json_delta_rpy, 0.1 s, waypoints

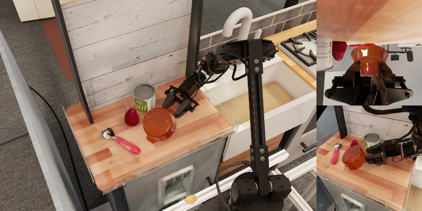R 310 25 55, -37 89 -27, -92 -39 -2, 30. Camera -154 277 682, 59 -27 -76, -41 -91 0

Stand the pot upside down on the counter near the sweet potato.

{"arm": {"position": {"x": 2.5, "y": -9.4, "z": -32.5}, "rotation": {"roll": -5.8, "pitch": -2.2, "yaw": -0.1}, "grip": 0.92}}
